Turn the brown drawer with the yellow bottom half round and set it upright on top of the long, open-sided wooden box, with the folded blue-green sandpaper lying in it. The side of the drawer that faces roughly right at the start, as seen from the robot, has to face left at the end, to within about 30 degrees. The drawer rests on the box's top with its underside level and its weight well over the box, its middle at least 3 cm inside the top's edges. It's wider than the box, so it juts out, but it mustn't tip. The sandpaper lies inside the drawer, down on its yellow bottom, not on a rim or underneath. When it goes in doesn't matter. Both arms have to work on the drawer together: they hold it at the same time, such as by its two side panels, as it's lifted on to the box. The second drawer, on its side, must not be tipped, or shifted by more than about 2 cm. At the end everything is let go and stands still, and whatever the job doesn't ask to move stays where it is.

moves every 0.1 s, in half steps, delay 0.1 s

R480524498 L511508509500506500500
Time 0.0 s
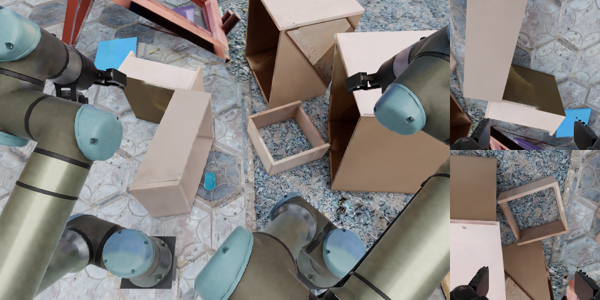C561 R591633369499588547400500499087 L421630369500586550400501498088

R463550496 L522516518500512500500
R435586492497498501500 L539530532502520501500
R424600490 L548534540503522499500
R414612488 L553540543503526499500
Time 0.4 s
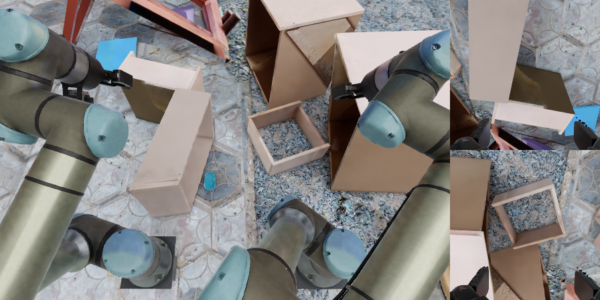C561 R584643368499589547400500498087 L426633372504586551400500506088

R416612489498498499500 L553538543503526499500
R416614489 L553540543502526501500
R416614489496498500500 L553538543503526499500
R413614490 L553540543503526499500
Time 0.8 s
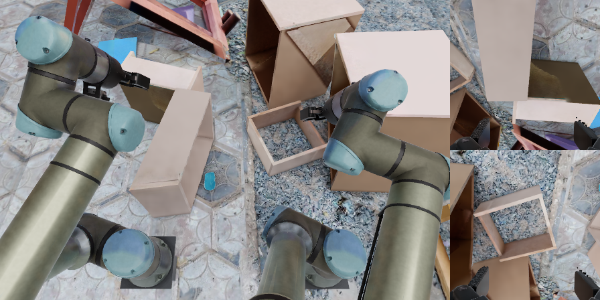C561 R568664366499589545400500497087 L435640380512585551402500522088

R413614490496498500500 L553538541503526499500
R414614488 L553540543503526499500
R416614489497496501500 L553538543503526499500
R416614489 L553540543503526499500
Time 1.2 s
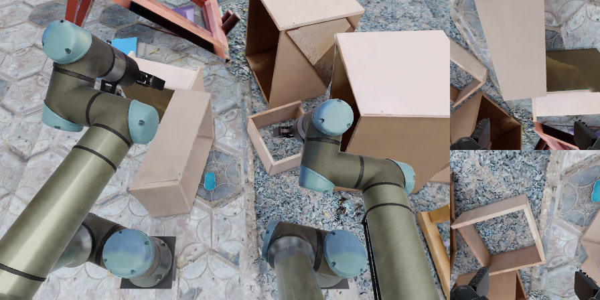C561 R553684365498590544400500496087 L445647388521584550407500538088

R416616489496498500500 L552538542501526498500
R414616488 L553540541501526498500
R414616488496498500500 L552538542501526498500
R414614488 L553536543503526499500
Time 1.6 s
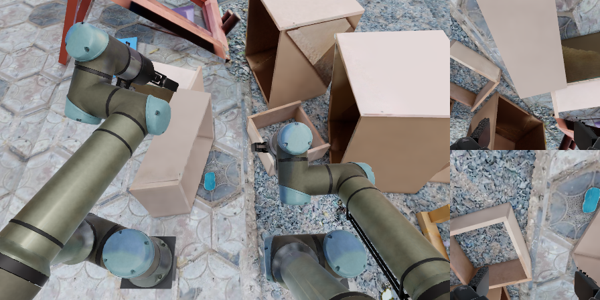C561 R538705363498591542400500495087 L454655395529584546415501552088

R414614488496498500500 L553538543503526499500
R415614487 L553538543503526499500
R415616487496498500500 L553536543503526499500
R416614489 L555536544501526498500
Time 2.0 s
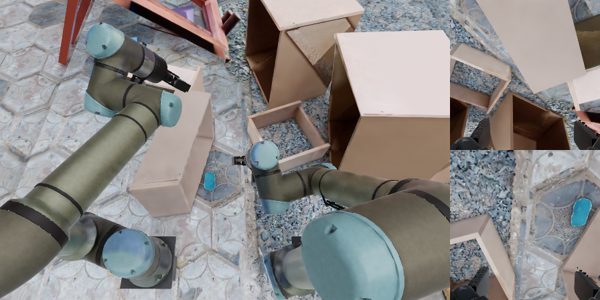C561 R522725361498592540400500494087 L463662403537583542424500565088

R415614491497498501500 L553536543502526497500
R415614491498498499500 L555538544502526497500
R415616491 L555540544504526498500
R417616495498498499500 L556540547503528499500
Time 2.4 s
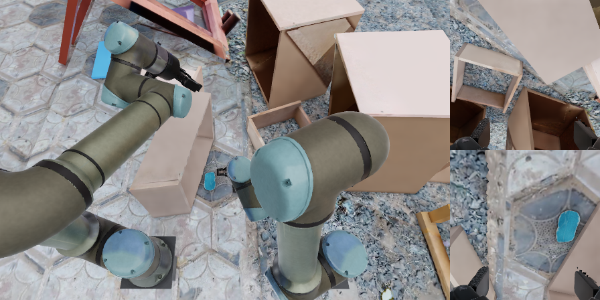C561 R507746359497592539400500492087 L473669411545582537436501577088

R418618498497498501500 L559542546501530498500
R423620505 L563544551502532497500
R425622509497498501500 L566548553502532497500
R441604516 L563544551502530497500
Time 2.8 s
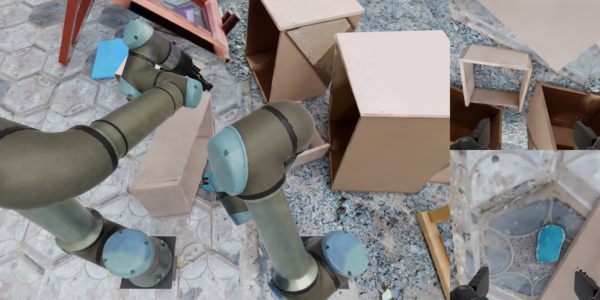C561 R492767359496593538400500491087 L484676419552581528451500587088

R456588520 L557540545501526498500
R477548515 L534524525501516498500
R490522506 L514510511500508500500
hold
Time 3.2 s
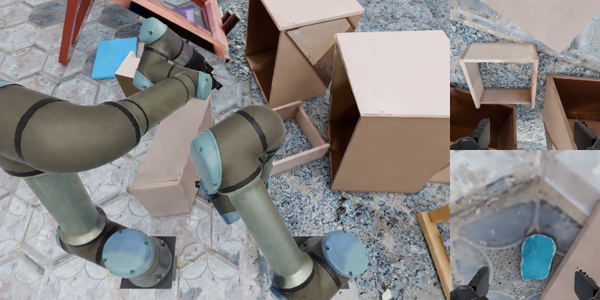C561 R485781362496593537400500491087 L492683426556580522464500593088

hold
hold
hold
R485540514500506500475
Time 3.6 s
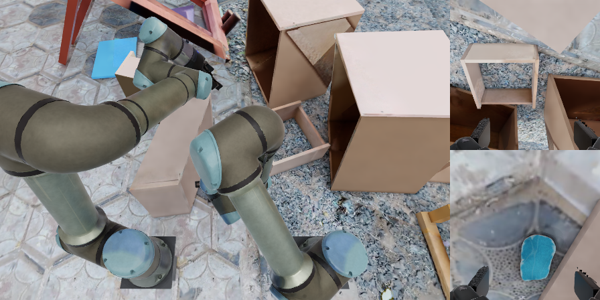C561 R485781362496593537400500491087 L492682426556580521465500594088

R469580526500514500475
R470592527498514499476
R484568519498508499493
R499532509
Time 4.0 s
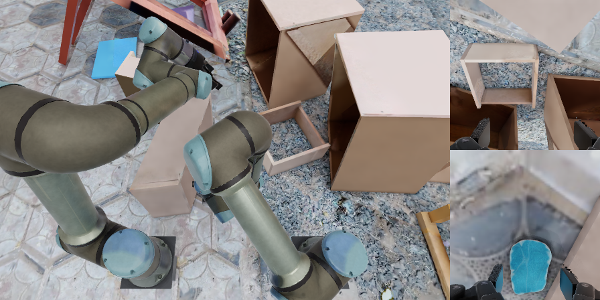C561 R481792366499593537400500497062 L492682426556580521465500594088

R501516505
hold
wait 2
R500518507
R499536513
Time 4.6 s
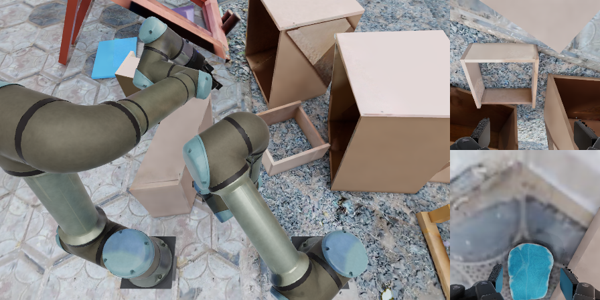C561 R481795367499593537400500498063 L492682426556580521465500594088

R500540516
R500532512
R500516507
R500510504
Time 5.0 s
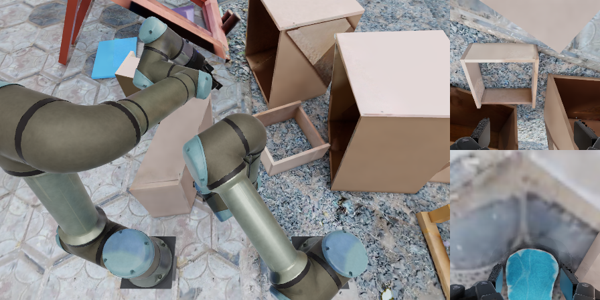C561 R481801369499593537400500498063 L492682426556580521465500594088

R499504502500500500460
R499502502500500500460
R499500502500500500460
R500500500500500500460
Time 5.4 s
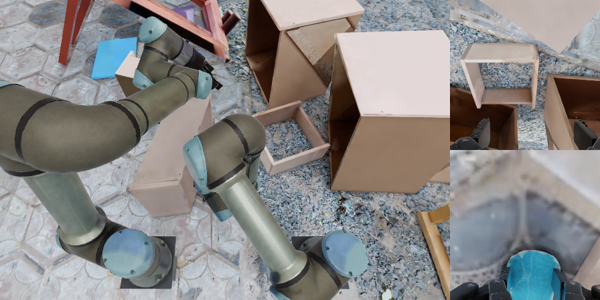C561 R480802369499593537400500498043 L492682426556580521465500594088

R500500500500500500460
R500500500500500500460
R500500500500500500460
hold
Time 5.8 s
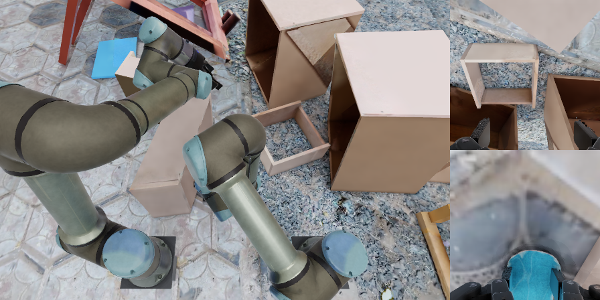C561 R481802369499593537400500498042 L492682426556580521465500594088

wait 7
R511472502500502500490 L515514509500500500461
R522444502500506500490 L529528517501500498461
R552414522500518500490 L545542527501500498463
R574406539502528501490 L547544526501500498480
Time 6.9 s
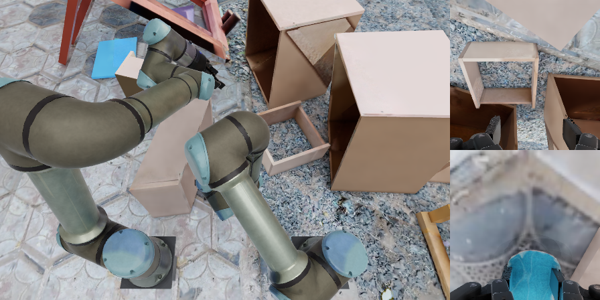C561 R483796369500593536400500500042 L495685428557580521465500594060

R596412562502538501490 L547540526
R600422566500540500490 L541536525
R602434575500544500490 L536532521
R604438576500544500490 L533530519
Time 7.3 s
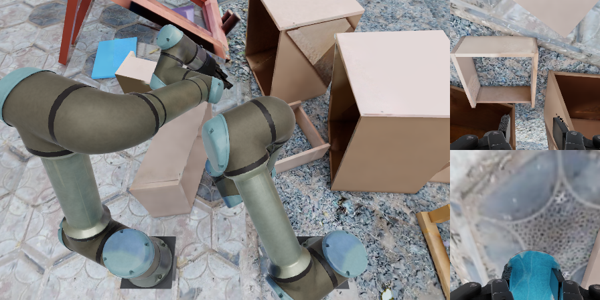C561 R499781380508593536402500522042 L503693433557579521465500594049

R607444578502544501490 L532528517
R609446579500544500490 L533528519
R610450581501546503490 L533528519
R610452581501546503490 L534528520
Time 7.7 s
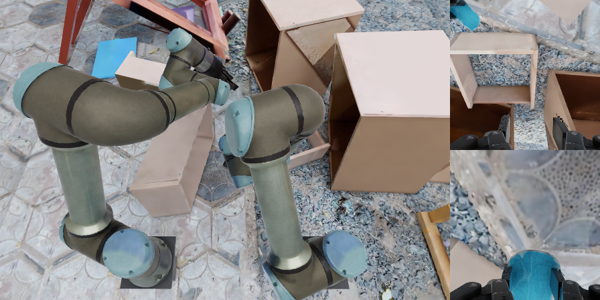C561 R519772393517593532412500548042 L509698436557579521465500594049

R613458581501546503490 L534530518
R611462580502546501490 L535530519
R614472582502548501490 L535530519500502500500
R614478582502548501490 L537530520
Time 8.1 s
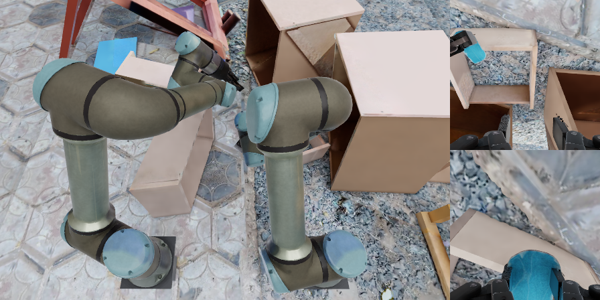C561 R539765408525593526430499571042 L514703439557579521465500594049

R615488585500548500490 L538530518
R615496585498548499490 L539530516
R613514584498548499490 L541532517
R612524582499548497490 L541534517499498502500
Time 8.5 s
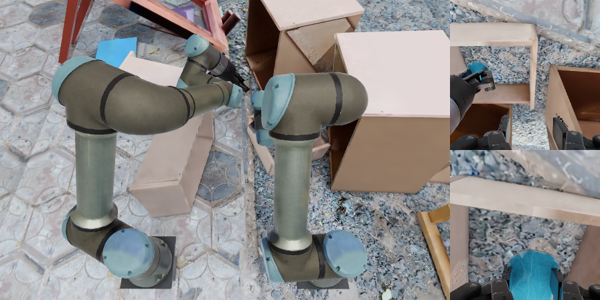C561 R559763423531593517454499589042 L521708443557579521465500594049

R601552576499544497490 L541536517
R594572570499542497490 L539536516
R572606552498530499490 L536538514
R552622538498522499490 L532536512
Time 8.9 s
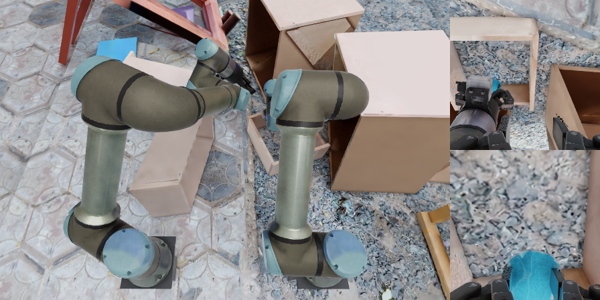C561 R577773436536593508480500598042 L528715446557580521465501594049

R528638519498512499490 L525536508
R518638513500510500490 L522534506
R509618505 L514530504
R505594503 L510524503502498501500
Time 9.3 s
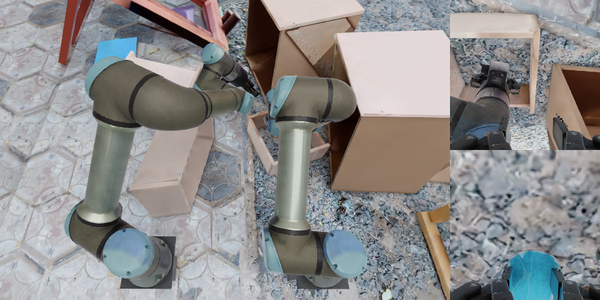C561 R583796440537593504488500599042 L532721447557580521465501594049

R502556501 L504514500
R501538498 L503508499
R500516500500500500533 L501506498
R500512500500500500533
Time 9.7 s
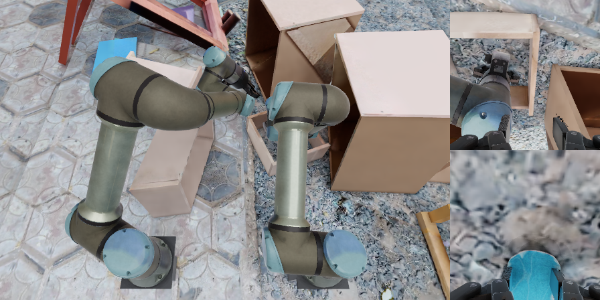C561 R583807441537593504489500599042 L533723448556580522464500593049

R500504500500500500533
R500504500500500500525
R500500500500500500512
hold
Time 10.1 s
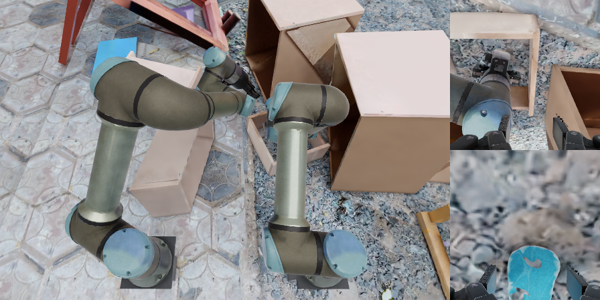C561 R583807441537593504489500599074 L533724448556580522464500593049

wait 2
R500470496501498498500 L511510513496506500500
R498438492 L523522528494510499500
R496396467508486495500 L546542553491518499500
R491382448510476494500 L558558567491522499500
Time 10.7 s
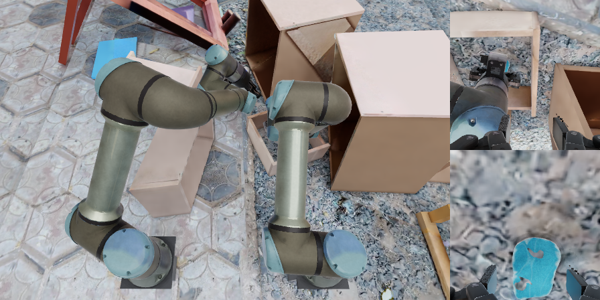C561 R583801439537593505487500599074 L536726451557580517468502595049

R492380419514466492474 L573570573491522499500
R494386413516464493474 L576576568491516499500
R499390404513466494474 L582584553497506501500
R506388408508472498491 L588590543500498500500
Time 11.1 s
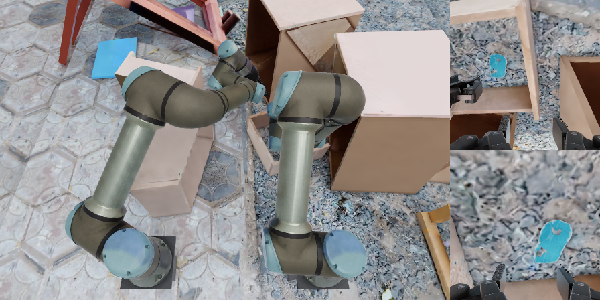C561 R582781425539590520468493594052 L549739463559581507479507597049

R515406397497486501500 L593598527507486500500
R520424384489496503500 L595600519510478499500
R520464388484506504500 L580586503512476500500
R516486403482510503500 L564568498509478501500
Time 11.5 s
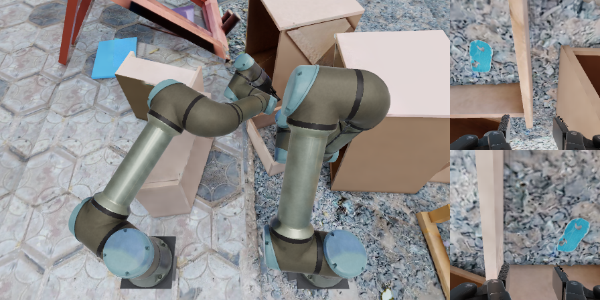C561 R584765406536591521460495591048 L565756468558580515471503596049

R509504445490508501500 L533534496506488501500
R504500477 L513516498
hold
L499496502
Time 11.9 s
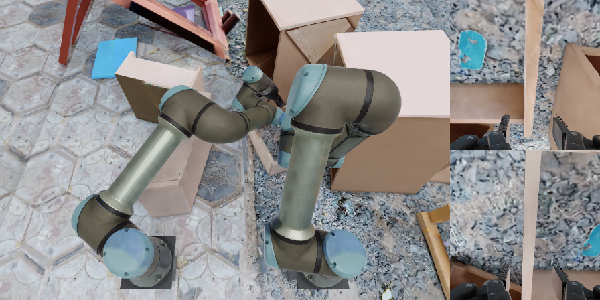C561 R586765396536592515464500593048 L571763467556580522464500593049

L501496503
L501496503
L502496501
hold
hold
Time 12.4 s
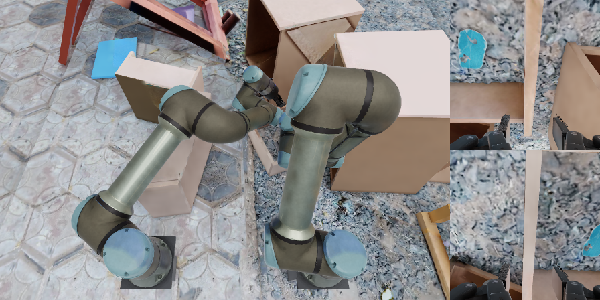C561 R586765396536592514464500593048 L571763468556580522464500593049

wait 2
R503536499 L501534503
R503572499 L502570504
R503602499 L501604503
R502600501 L498610499
R502574501 L498582499
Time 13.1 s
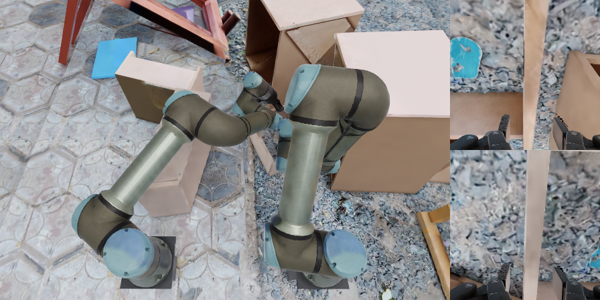C561 R586777396536592514464500593048 L572774468556580522464499593049

R501548503 L498556499
R498520503 L498528499
R499514502 L498520499
R499502502500500500460 L498508499498500499460
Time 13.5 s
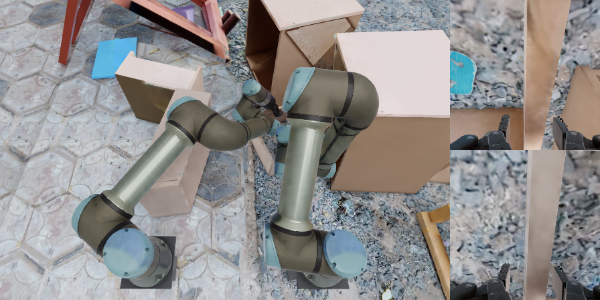C561 R586786396536592514464500593048 L572783468556580522464500593049

R499498502500500500460 L498504499498500499460
R498496503500500500460 L498502499499500502460
R500494504500500500470 L498504499499500502471
R500496500500500500483 L497502498501500503484
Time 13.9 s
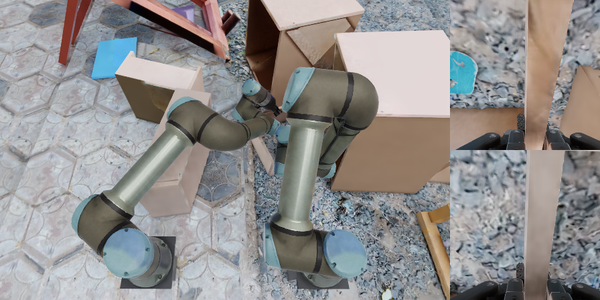C561 R586786396536592514464500593017 L572783468557580521464500593016

R501496503500500500483 L498502499500500500484
R501498503502500501483 L498502499500500500484
R501498503
R500496504
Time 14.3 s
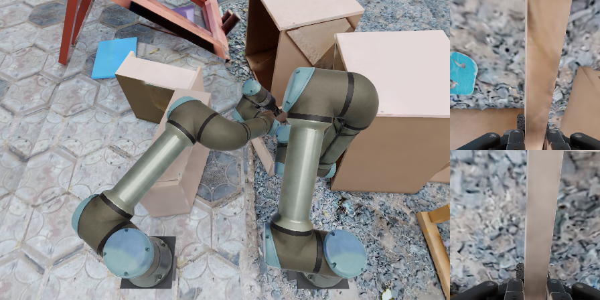C561 R586786395536592514464500593017 L572783467556580521464500593016

hold
hold
hold
hold
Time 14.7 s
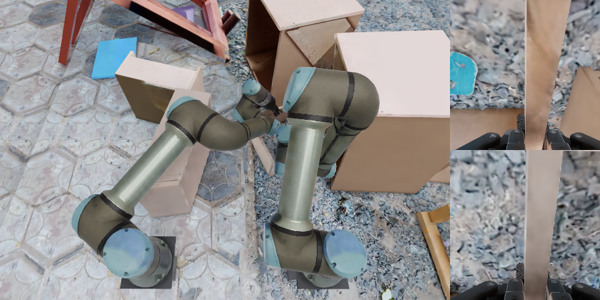C561 R586786396536592514464500593017 L571783468556580521464500593016

R500486500 L499486497
R500474500 L499472497
R499444497 L494440494500498500490
R497422498500498500490 L494414494
R484396488500492500490 L469388482501492498490
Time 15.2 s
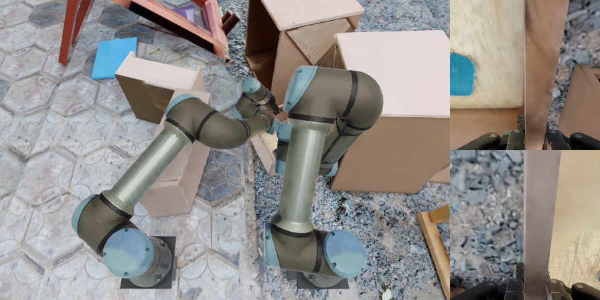C561 R586780395536592514464500593017 L570778467556580522463501593016

R474388482500486500490 L448378474503488499490
R464390474500480500490 L421380460500480500490
R464396474500476500490 L416386457500478500490
R467402473500472500490 L408394452500474500490
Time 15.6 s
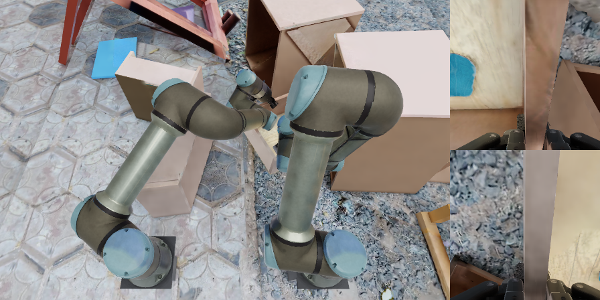C561 R582760392535592517456500590017 L560759462553580527455500589016

R473404479500470500490 L409392450503472499490
R483404485500466500490 L410394449503466499490
R489402491500462500490 L411390447501464498490
R500398500500458500490 L418388447501460498490
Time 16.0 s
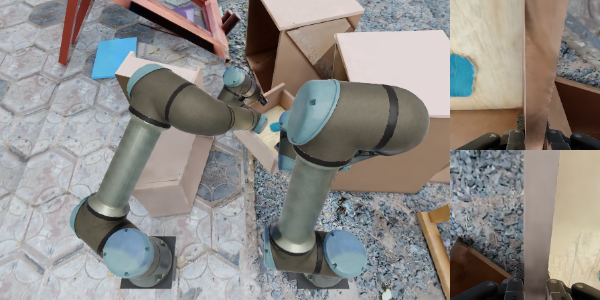C561 R578742389531592524439500579017 L543741453547580537439500579016

R508398507499456502490 L422386444501458498490
R516396516499454502490 L428384441501452498490
R516394521499452502490 L429382439500452500490
R514394531500450500490 L431382436500450500490
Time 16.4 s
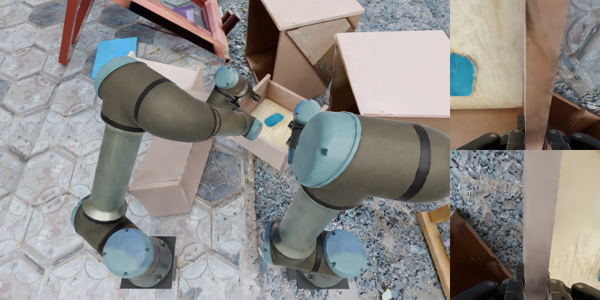C561 R579724390523592531420500560017 L528722443536580548420500559016

R512394535500450500490 L432386434502450501490
R504398540500450500490 L433390432503450499490
R498398543500450500490 L436392432503450499490
R483402548500450500490 L431394429501450498490
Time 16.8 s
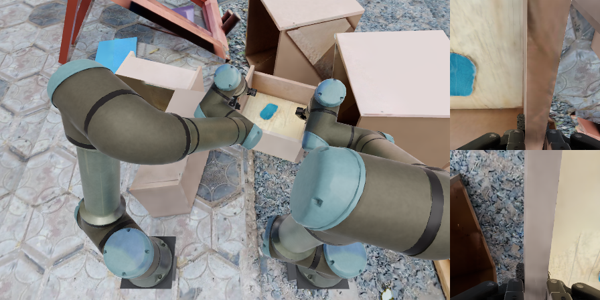C561 R580704397512592537405500532017 L516702431519580557405500532016

R473404549500450500490 L429396428500450500490
R454408550500450500490 L421400425500450500490
R444410548500448500490 L419402424502450501490
R424416550500448500490 L410410421503448499490
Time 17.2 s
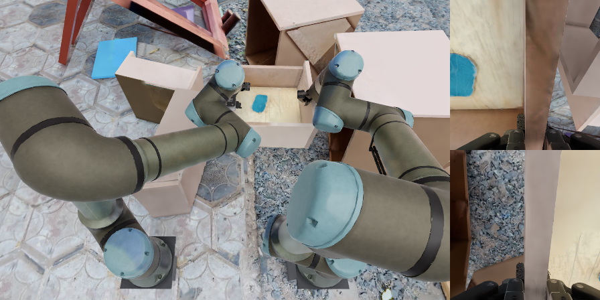C561 R575687405500592539400500501017 L503685418500580559400499501016

R413422548500448500490 L407416422503450499490
R394434546498450499490 L400428417501450498490
R386442544497450501490 L401432416502450501490
R373456538497450501490 L400446413502448501490
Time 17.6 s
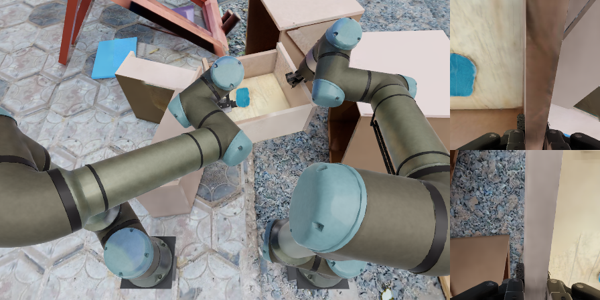C561 R558673414488592537405500469017 L486671403481580557405500469016

R369464536499450502490 L403456412502450501490
R362478529500450500490 L407470410501450498490
R359486526500450500490 L412478408501450498490
R357500517500450500490 L421490409500450500490
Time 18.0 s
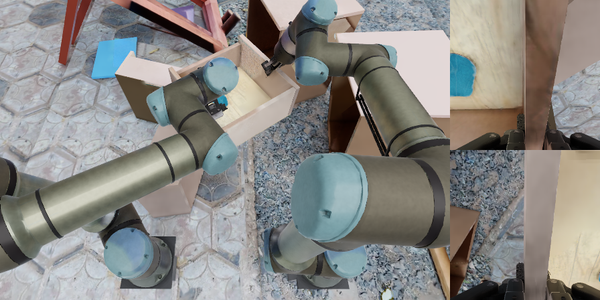C561 R534666420477592531419500441017 L469664387464580548419500441016

R356504515500450500490 L428496410502450501490
R356514508500448500490 L436504411502450501490
R355516505498448499490 L444508411502450501490
R358522497498448499490 L453514411500450500490
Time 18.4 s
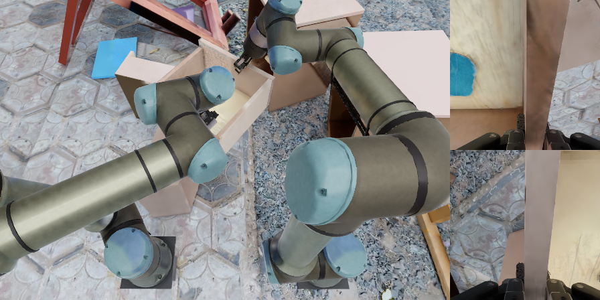C561 R508667422468592523442500419017 L456664370451580535442500419016

R357524494498450499490 L459516415500450500490
R359528486499450502490 L467522418500450500490
R361530483499450502490 L473524421500450500490
R363532477499450502490 L479528425500450500490
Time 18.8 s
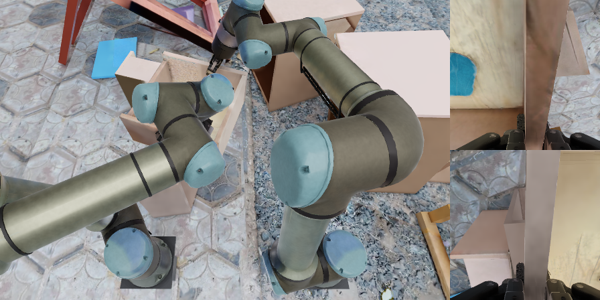C561 R482670421463592512470500405017 L449667355442580518470500405016

R363534472498450499490 L484530430500450500490
R380538471498456499490 L489534440500456500490
R396540471498460499490 L490534450500462500490
R429540479500472500490 L494536466499472502490
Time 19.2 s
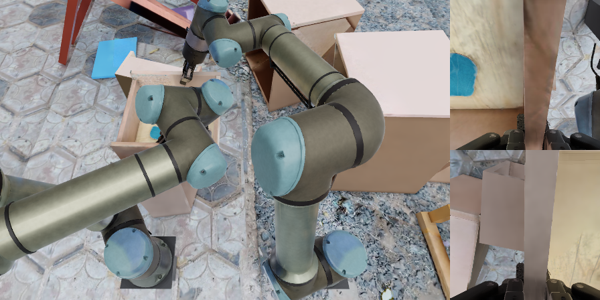C561 R459676416461592500499500400017 L447673343440580500499500400016

R450538487500480500490 L495534476499480502490
R480526495500492500490 L497522489499492502490
R490514497 L497510493
hold
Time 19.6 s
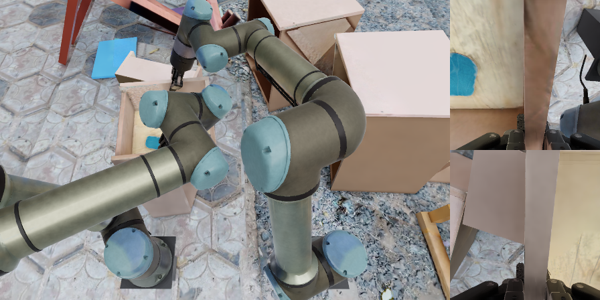C561 R451681413462592496511500401017 L447678340440580493511500401016

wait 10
R502516501 L497514498501500498490
R502530501499500497490 L497526498
R502534501 L497530498
R501530503 L497524498
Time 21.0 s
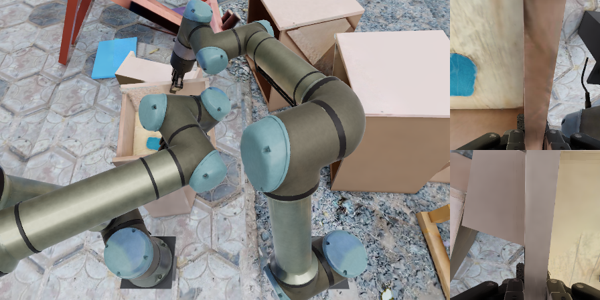C561 R451683413462592496511500401017 L447681340441580494510500401016

R501520503 L497514498
R502516501 L497510498
R502510501500502500535 L498504496498500499536
R502510501500502500535 L498506496498500499536
